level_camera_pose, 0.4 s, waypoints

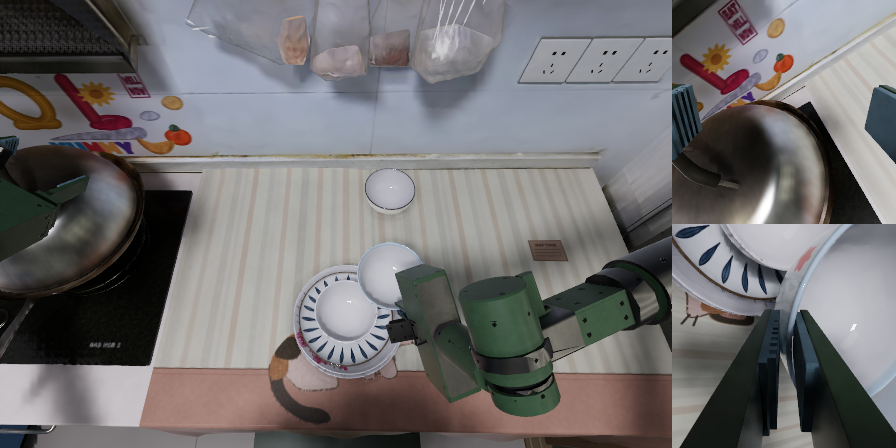R 104 562 158, -15 87 48, -29 -50 81, 8. L -375 346 279, 4 61 79, 84 41 -36, 86. Camera 718, -1 87 49, 100 1 0
R526640290485587548471450581008 L406586320504561579584541464086

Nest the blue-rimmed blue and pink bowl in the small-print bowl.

R511640283469586540446450568000 L406587320
